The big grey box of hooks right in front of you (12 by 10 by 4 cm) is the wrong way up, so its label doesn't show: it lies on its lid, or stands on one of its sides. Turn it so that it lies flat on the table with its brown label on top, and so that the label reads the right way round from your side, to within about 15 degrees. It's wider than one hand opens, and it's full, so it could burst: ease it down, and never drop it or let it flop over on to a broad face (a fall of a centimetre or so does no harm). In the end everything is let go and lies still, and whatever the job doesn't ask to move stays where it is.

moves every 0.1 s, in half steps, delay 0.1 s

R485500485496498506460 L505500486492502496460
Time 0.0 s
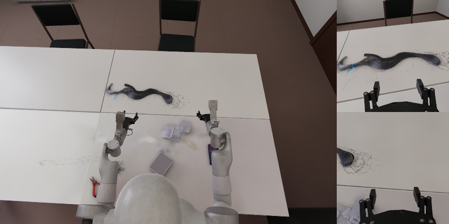C564 R553757379496557582600498506071e561751251 L438765382518530594598499481071e419755242

R470502472493494512460 L512500471484506495460
R457504456491492521460 L516498459478508493460
R455508446489492523461 L517500451473510491461
R468508460491494517473 L512498467484506495473
R482514457491496513490 L510500467484506495490
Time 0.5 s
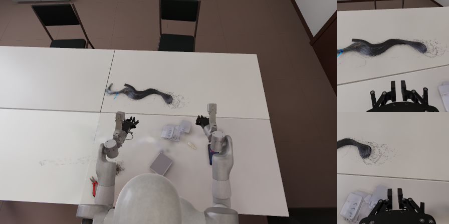C564 R544757370483561577598514511005e561752247 L442766374526545585597489476005e418755241

R471516446487494517500 L517508455473508491500
R479516455489496513500e536492472 L512502467482506495500
R483516455489498511500 L512500471484506495500
R473520443485496517500 L518510459477508491500e484496509
R479518453489498515500 L512504469484506493500e482496507
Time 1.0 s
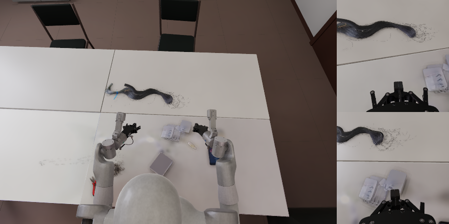C564 R537761358470565570595530513000e568750241 L447768363535559573594478473000e416754242

R483520453489500513500 L510510471482506497500
R473524441485498519500e512496457 L518512463476508493500
R481522449487498515500e518492463 L514508469482508495500
R487524451487500511500 L508520463478508497500e409464517
R479526443485500515500 L512524461476510497500
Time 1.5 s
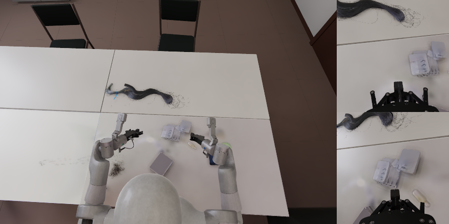C564 R531765345460568561589544510000e570750232 L452770354544568558590466473000e405751244

R477524449487500515500e516490461 L508520471480508499500
R477526449485500515500e530482462 L512518471480508495500
R479534439483498513500 L516522465478508495500
R479528447485500513500 L510520469482506497500
R477528449485502513500e526480464 L512522469480508495500e465474518
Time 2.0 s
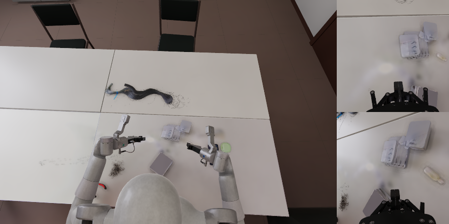C564 R524771332450569552582557504000e572748223 L456776345552576540586455474000e394745249

R473530443483502515500e538472464 L514526465476508493500e463472524
R479534445483498511500 L507522474480506497500
R475532447483500511500 L513522473480508497500
R469536444481500515500e528474472 L516526469478508493500e477476525
R471532448483500513500e539470478 L511524473482506495500e471472524
